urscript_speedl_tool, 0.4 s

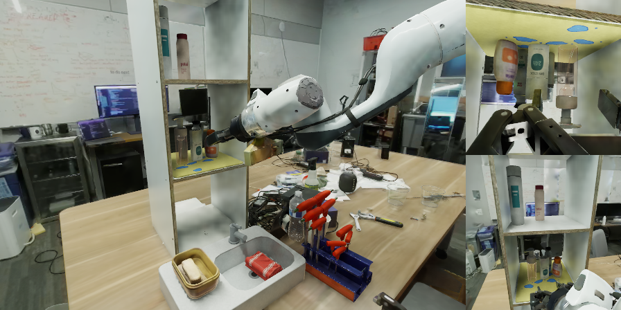R -48 165 720, -59 44 67, -73 5 -68, 59. Camera 596, 0 28 96, 100 0 0

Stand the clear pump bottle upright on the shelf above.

speedl(in_tool([-0.005, 0.017, 0.194, 0.05, -0.01, 0.02]), a=5)
rq_move(72)
